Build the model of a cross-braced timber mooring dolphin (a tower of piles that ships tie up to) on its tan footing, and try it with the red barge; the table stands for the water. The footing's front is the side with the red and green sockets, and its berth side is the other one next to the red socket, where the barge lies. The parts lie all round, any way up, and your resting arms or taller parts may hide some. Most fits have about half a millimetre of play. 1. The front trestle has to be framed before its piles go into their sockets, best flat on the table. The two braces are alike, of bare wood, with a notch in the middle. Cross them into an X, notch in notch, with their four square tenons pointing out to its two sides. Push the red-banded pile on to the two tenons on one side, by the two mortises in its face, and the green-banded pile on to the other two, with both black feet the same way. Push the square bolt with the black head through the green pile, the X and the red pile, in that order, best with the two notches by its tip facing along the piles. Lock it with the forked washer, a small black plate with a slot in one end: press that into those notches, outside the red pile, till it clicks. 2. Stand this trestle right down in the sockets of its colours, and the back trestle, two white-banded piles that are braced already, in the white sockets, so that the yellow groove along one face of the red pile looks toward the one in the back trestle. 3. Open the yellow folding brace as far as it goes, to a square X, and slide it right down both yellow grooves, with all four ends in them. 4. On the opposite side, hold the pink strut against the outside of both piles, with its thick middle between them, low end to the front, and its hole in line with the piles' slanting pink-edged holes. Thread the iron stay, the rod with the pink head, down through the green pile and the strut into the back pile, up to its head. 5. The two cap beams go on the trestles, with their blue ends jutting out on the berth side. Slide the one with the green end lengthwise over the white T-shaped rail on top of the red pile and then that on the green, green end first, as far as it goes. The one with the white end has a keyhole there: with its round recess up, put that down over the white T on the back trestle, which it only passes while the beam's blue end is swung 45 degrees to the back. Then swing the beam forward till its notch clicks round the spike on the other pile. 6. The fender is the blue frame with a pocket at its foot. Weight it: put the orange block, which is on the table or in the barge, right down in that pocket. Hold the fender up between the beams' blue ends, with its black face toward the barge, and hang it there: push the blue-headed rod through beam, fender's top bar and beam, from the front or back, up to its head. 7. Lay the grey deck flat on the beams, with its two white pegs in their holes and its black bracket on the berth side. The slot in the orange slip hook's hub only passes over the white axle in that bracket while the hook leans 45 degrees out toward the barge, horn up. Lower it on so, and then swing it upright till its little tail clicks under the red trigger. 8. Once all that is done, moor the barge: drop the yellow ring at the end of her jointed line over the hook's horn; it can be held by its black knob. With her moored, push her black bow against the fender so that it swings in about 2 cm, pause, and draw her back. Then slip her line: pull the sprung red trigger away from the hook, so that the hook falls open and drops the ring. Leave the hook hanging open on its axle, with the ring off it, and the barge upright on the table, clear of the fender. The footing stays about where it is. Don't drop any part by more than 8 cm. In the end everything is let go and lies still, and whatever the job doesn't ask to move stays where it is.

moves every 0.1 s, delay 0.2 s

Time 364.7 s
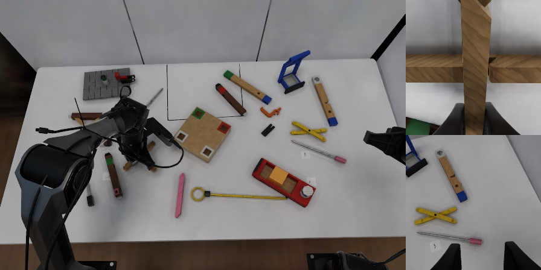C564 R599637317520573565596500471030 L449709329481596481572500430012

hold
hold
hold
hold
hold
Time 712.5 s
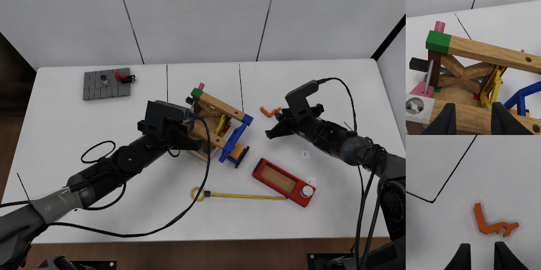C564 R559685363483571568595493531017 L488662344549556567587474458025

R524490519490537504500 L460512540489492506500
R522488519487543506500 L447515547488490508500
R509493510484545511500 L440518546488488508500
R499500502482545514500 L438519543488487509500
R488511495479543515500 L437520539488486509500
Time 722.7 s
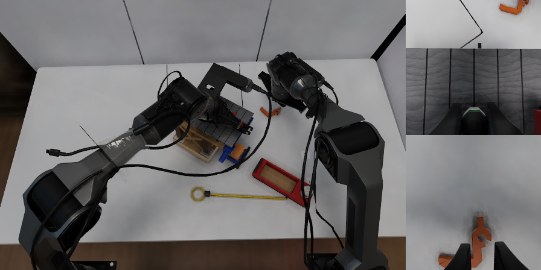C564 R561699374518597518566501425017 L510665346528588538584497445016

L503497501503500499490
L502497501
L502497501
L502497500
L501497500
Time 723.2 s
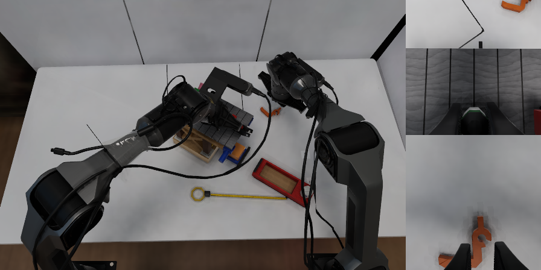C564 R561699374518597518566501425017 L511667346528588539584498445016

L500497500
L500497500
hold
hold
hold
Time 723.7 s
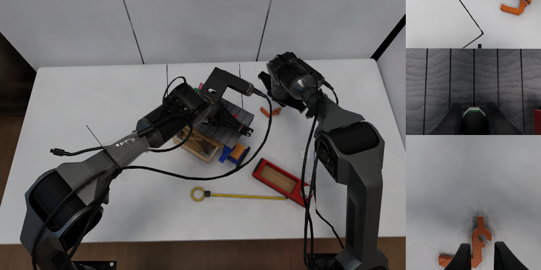C564 R561699374518597518566501424017 L511667346528587540584498445016

hold
L500503501
L499505502
L499507502
L499509502
L499510502
L499511502
L498512501499499501490
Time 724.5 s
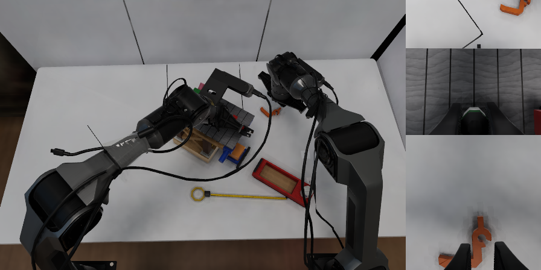C564 R561699374518597518566501424017 L511668346529587540583498445016

L497512501498499502490
L496513500498499503490
L496514500497499503490
L496516499497499504490
L495517498496499504490
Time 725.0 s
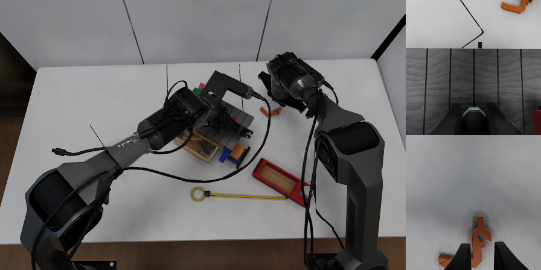C564 R561699374518597518566501424017 L511669346528587541584498445016

L495518498496499504490
L494520497495500505490
L494520497495500505490
L494520497496500505490
L494520497496499504490
L494520497495499504490
L500500500500500500490
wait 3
R497491498499499500520 L500501500500500500520
R494482496499499500520 L500501500500500500520
R498493498499499500510 L500501500500500500515
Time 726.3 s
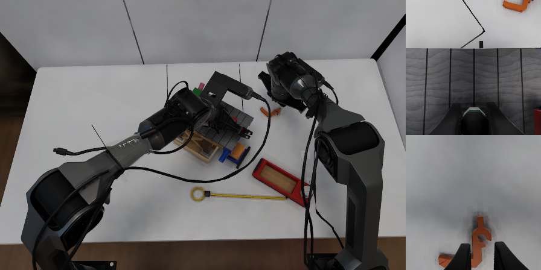C564 R561699374518597518565501424026 L511670346528587540584499446020

R503509500500500500500
R502514500 L498494497
R501514499 L496487494
R502511498 L494481491
R502510497 L493477489
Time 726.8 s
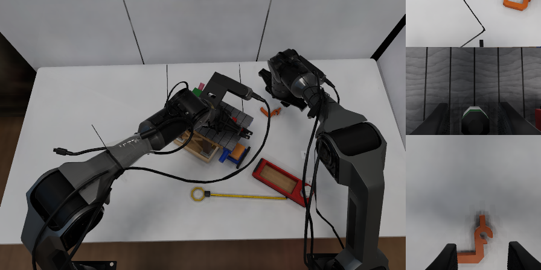C564 R561697374518597519565503424036 L511670346528587540584499446034

R502509497 L491475482500502501500
R502509497 L489473477501503502500
R502507498 L484469467506507501500
R501505499 L479466460510509500500
R501502500 L471465460521513497500
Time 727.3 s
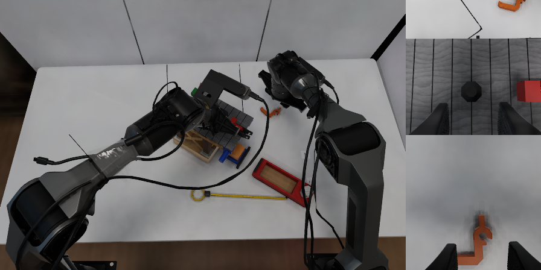C564 R561699374518597518565502424036 L507660339529586542582500443034

L467464464530516494500
L470472471536520491500
L476479475537522489500
L488489469534526488500
L495497463530529487500
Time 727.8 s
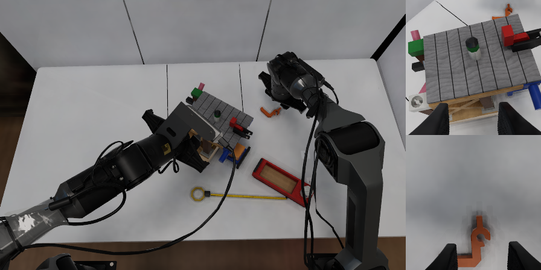C564 R561699374518597517565501424036 L494648323546563562568520430034

L501506451524531488500
L504512442520533488500
L504516435515533489500
L502518432509532488500
L501517436504529490500
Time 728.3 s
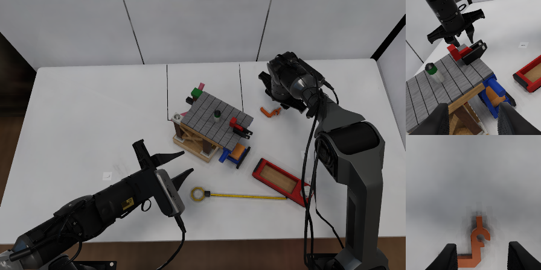C564 R561699374518597517565501424036 L493653303579534551538538416034

L499515444500525490500
L498508466498518491500
L497504483497512492500
L498501495498506496500
L499501499499502498500
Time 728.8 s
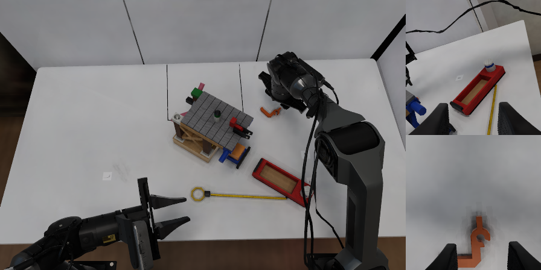C564 R561699374518597517565501424036 L493659282595521522513537408034

hold
L500501502
L500501502
L500501503
L500501503
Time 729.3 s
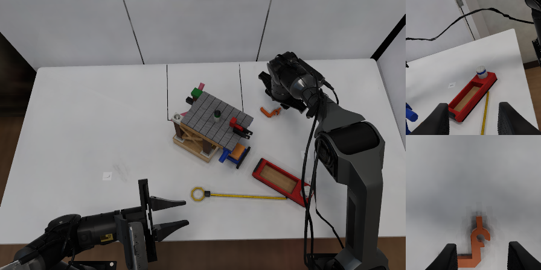C564 R561699374518597517565501424036 L493659282596520519511537408034

L500500502
hold
hold
hold
hold
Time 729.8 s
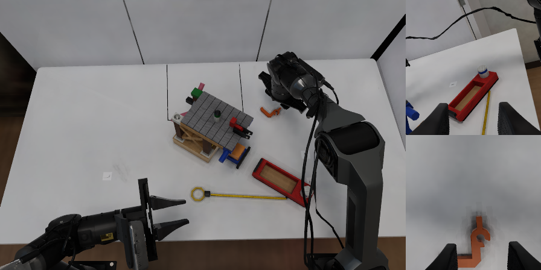C564 R561699374518597517565501424036 L492659282596520520512536408034

hold
R501503501
R501506501500499500500
R501507502
R502508502
R502510501
R502509500
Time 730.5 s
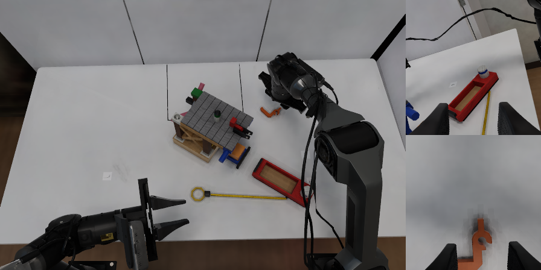C564 R562701374518597518565501424036 L493659282596519520512536408034

R502510500
R502511499
R502510499499499499500
R502511499
R502511499
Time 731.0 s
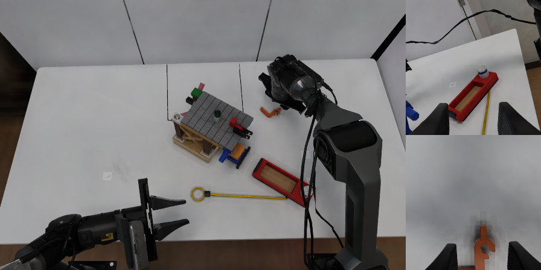C564 R562704375518597518566502425036 L493659282596519520512536408034

R502510499
R502510499
R502511499
R502510499
R503511499
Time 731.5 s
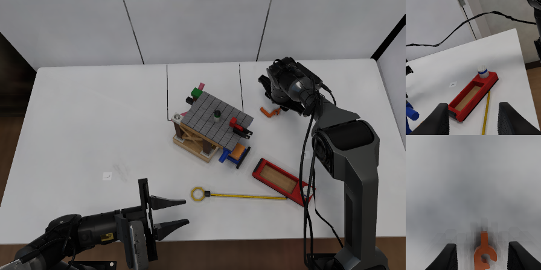C564 R563706376518597518566501425036 L493659282596520520512536408034

R503511499
R503510499
R502511499
R502511499
R502510499
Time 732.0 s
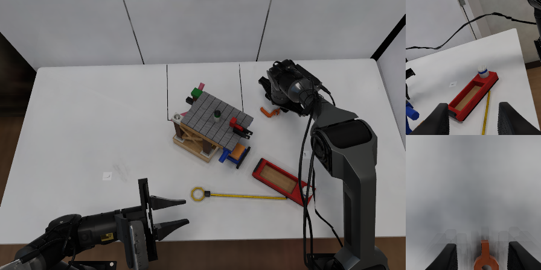C564 R563709377519597518566501425036 L493659282596520520512536408034

R502510498
R502511498
R502510498
R501510496
R501510495498501500500
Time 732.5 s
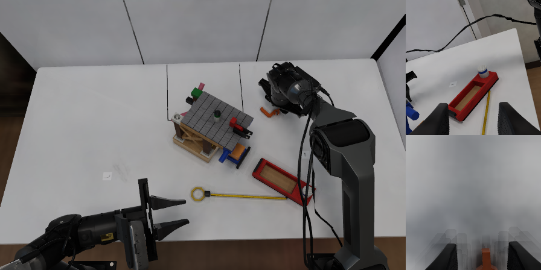C564 R564713377519597518567501426036 L493659282596520520512536408034

R501510494
R501511494497500500500
R501511493497500500500
R500500500500500500500
hold
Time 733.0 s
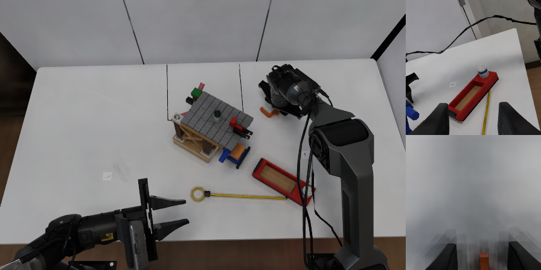C564 R564714377519597518566501425036 L493659282596520520512536408034

hold
hold
R500501499500500500465
R500501499500500500465
R500501500500500500480
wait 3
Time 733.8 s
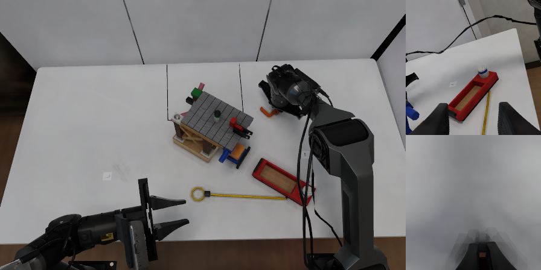C564 R564714377519597518567501425005 L493659282596520520512536408034

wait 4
R499494499
R499486499
R499479499
R499473500
R496463498501498501496
R493457494502496501496
R490448489505495501496
R490442484506494501496
R487436477509493502496
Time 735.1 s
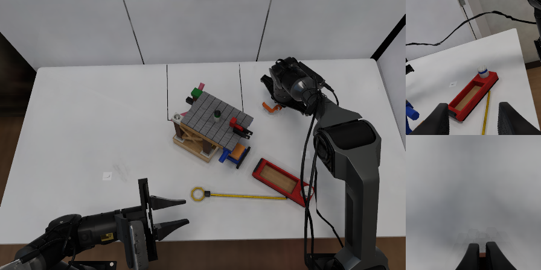C564 R564702376519596521568503426005 L493659282596520520512536408034

R487430473512492502496
R485427468517491503496
R484426466521490504496
R480430462527487506496
R476433459531485509496
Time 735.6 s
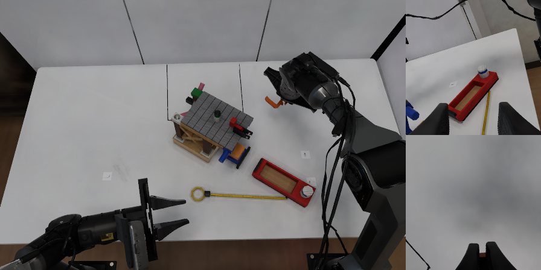C564 R560675364513592538574516435005 L493659282596520520512536408034

R466444457534480513496
R458452457535477516496
R448466454532472520496
R442475450529469522496
R438485446523467522496
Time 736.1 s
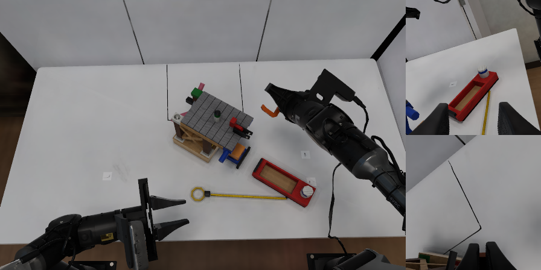C564 R548655345483567573580553471005 L493659282596520520512536408034

R437490443518466522496
R440495439513465521496
R442498436509465521496
R446501434504465520496
R449503434502465519496
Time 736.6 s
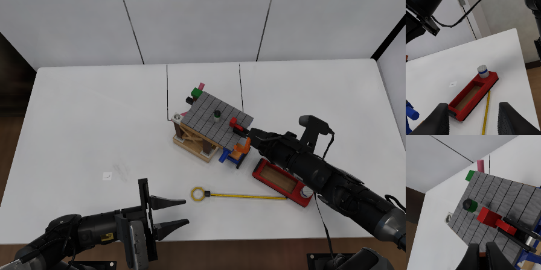C564 R528655325438541567565574514005 L493659282596520520512536408034

R454505443499468517496
R458509452498470515496
R466510471499478512496
R472510486500484510496
R483505495502491506496
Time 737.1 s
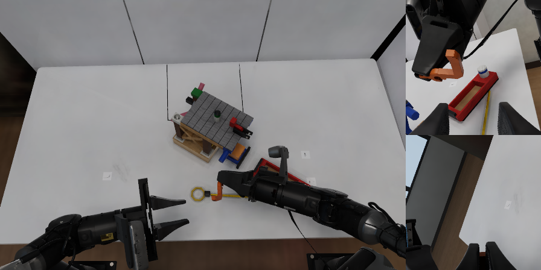C564 R507661301407523529532588535005 L493659282596520520512536408034

R491498500503496504496
R495492502503499503496
R496491502503500503496
R497492502503500502496
R497492503503500502496
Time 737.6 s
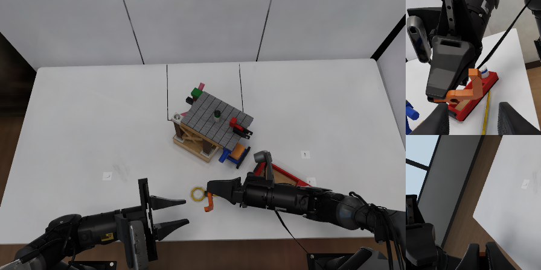C564 R504664299404520521526590536005 L493659282596520520512536408034

R497493503502500502496
R498495502
R499497501
hold
hold
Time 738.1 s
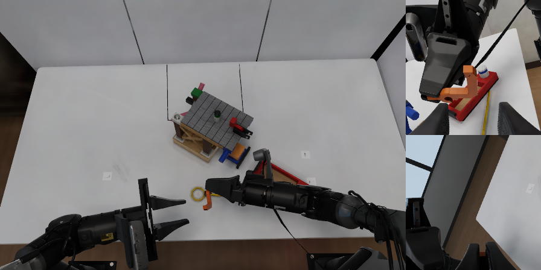C564 R503662300404517522525589538005 L493659282596520520512536408034

hold
L508501503
L516502505
L513501506
L514498509
L515497508
L516497507
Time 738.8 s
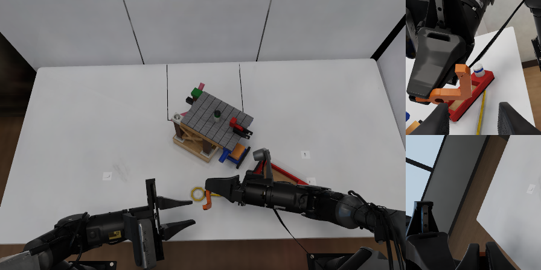C564 R503662300404517522525589538005 L496661283596521519511533406034

L512497507
L510496506
L509496505
L510496505
L511497505
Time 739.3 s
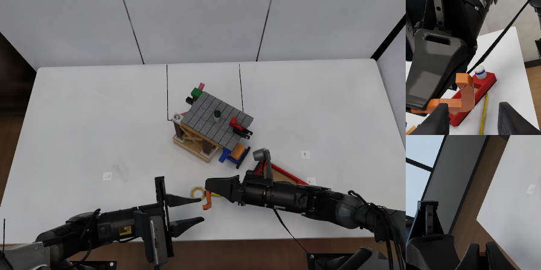C564 R503662300404517522525589538005 L501662284596522520512533406034

L511497505
L509496504
L506495504
L503495503
L502495503
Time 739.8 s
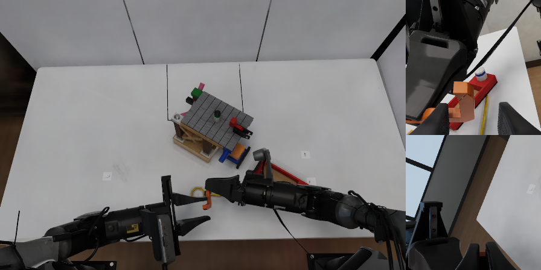C564 R503662300404517522525589538005 L504663285596522520512533406034

L502495503
L502494503
L502495502
L501497501
hold
hold
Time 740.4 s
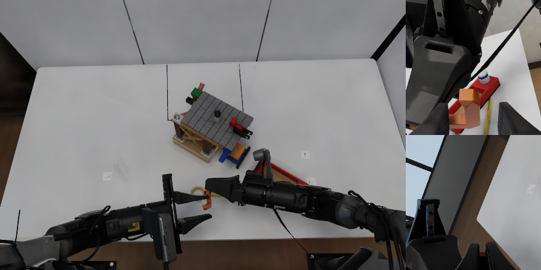C564 R503662300404517522525589538005 L504662286596521520512535407034

hold
L500500500500500501465
L500500500500500501465
L500499500500500500480
L500499499500501500491
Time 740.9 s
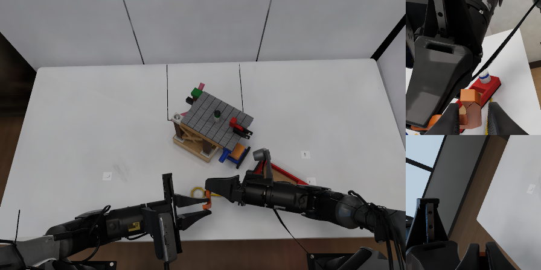C564 R503662300404517522525589538005 L504662286596521520512535407009

L500499499501501500492
L500498499501500500492
hold
hold
hold
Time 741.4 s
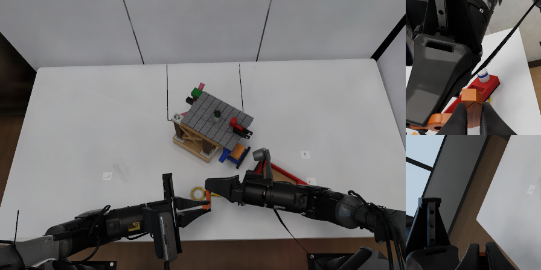C564 R503662300404517521524589539005 L504662286595522520512534407009

hold
R500501499500500500518
R500501500500500500518
R501501500500500500512
hold
hold
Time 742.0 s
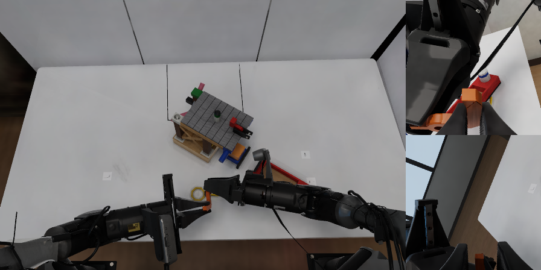C564 R503662300404517521524590537021 L504662285595522520511537408009

hold
hold
hold
R511499497
R522496494
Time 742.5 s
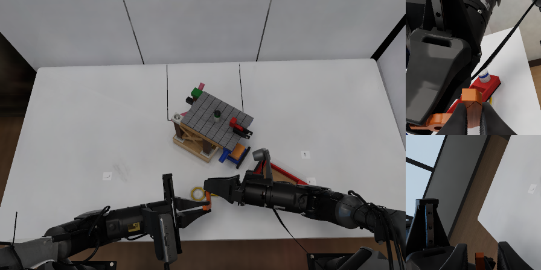C564 R503662300404517521524589538021 L504662285595522520512535407009

R534490492504501499500
R540485491508503498500
R545482503518510493500 L506503505499500504492
R547481515525517488500 L511505509497500508492
R550481530528525484500 L518509518498498515492
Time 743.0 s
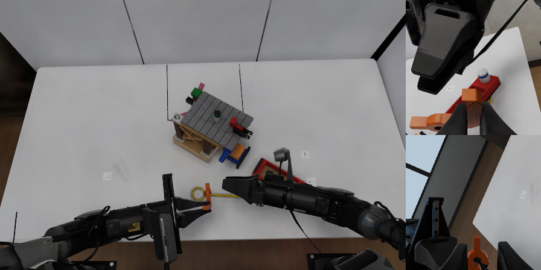C564 R516657299406516529528585545021 L505661286596521520512535407009

R554482539528531482500 L522515523499497520492
R560482543525534480500 L526517533501493524492
R566480544523536480500 L528517540503490526492
R571477541519537481500 L528512547505485526492
R574473537517537481500 L528508552507481525492
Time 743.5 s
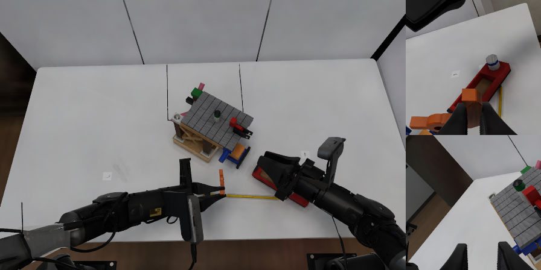C564 R538649314430517569566553554021 L515663297587542526510537407009

R578472530512538481500 L521507544506481523492
R554480518506526488500 L514502535507482516492
R556481513504526489500 L514498537509478514492
R565482507500530488500 L518490542514472511492
R579481503496536485500 L521483545517467510492
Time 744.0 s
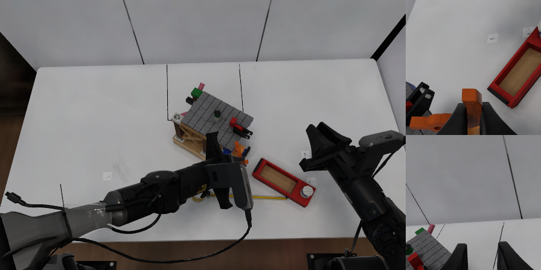C564 R564641325469516594593528525021 L526663314565560547520547414009

R580489492487536486500 L517484537518464506492
R577497482479535488500 L513486530520463503492
R559505474471527493500 L508496519520467499492
R542509470466519498500 L506504512520471496492
R517507473467507503500 L502515507515481496492
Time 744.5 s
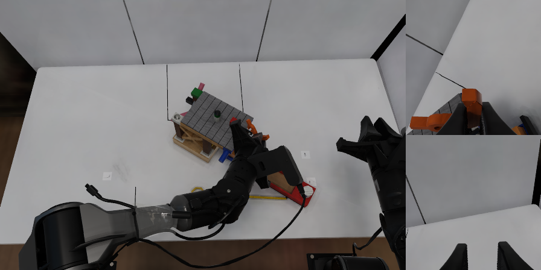C564 R594637323520534592597507476021 L536660327531549581549564442009

R502505479469500506500 L499521505510489498492
R498498490474497507500 L497513504507494500492
R500492497479497507500 L496503503505497501492
R501492499488498504500 L495497502505498502492
R500496499494499502500 L495496502504498502492
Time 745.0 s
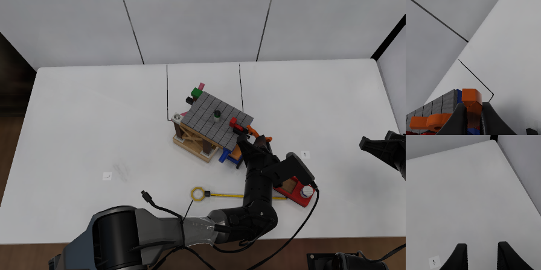C564 R599638316522569569595500470021 L538668328520540589560567457009

L495496502504498502492
L495496502504498502492
R500497500 L496497501504499502492
R500497500 L497499501
R500498500
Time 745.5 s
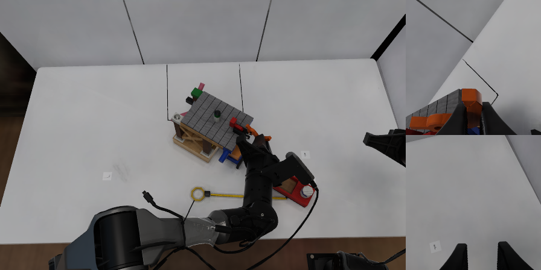C564 R599637316520572566596500471021 L537666328518537591560569460009

hold
hold
hold
hold
hold
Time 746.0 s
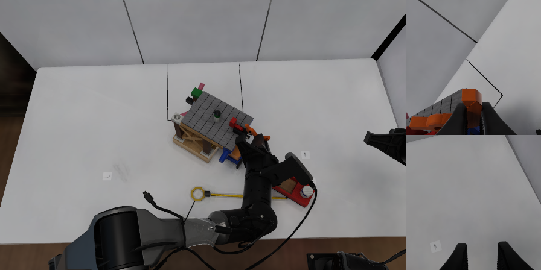C564 R599637316520573566596500471021 L537666328518537591559570460009

L499502500499499500492
L499504500
L499504500
L499503500
hold
hold
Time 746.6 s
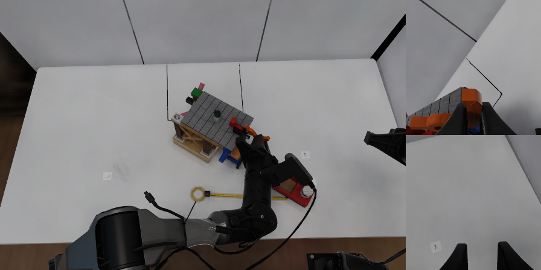C564 R599637316520573566596500471021 L537667328517537591559570460009

hold
L499503501
L499505501
L499507501
L499508501
L499508502
L500508502
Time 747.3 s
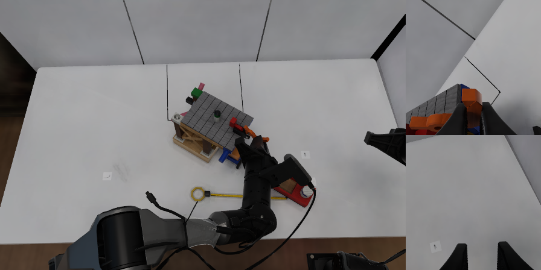C564 R599637316520573566596500471021 L536669328517537591560570460009

L500508502
L500508502
L500507502499500500492
L499507501
L499507501498500501492
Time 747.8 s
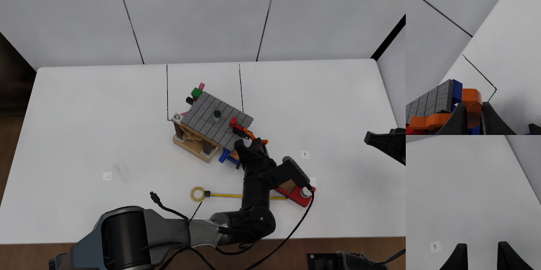C564 R599637316520573566596500471021 L536672328517537591560570460009

L499508501
L499509501
L498511500497500501492
L498513500497500501492
L498514500496500502492
L498514500496500502492
L498514500497500502492
L498514500496500501492
L498514500496500501492
L498514500496500501492
L498514500496500501492
L500500500500500500492
L500500500
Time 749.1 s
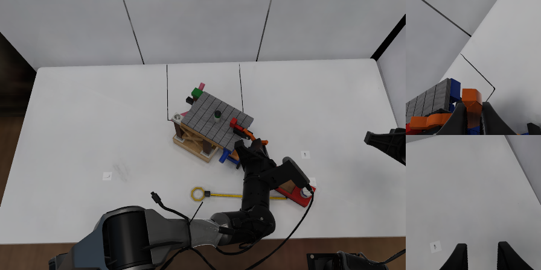C564 R599637316520573566596500471021 L537673328517538591560570460009

hold
hold
L498501501
L498501501
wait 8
L499499501497500497492
L499496501495500493492
L500496500494500491492
L500495501493500489492
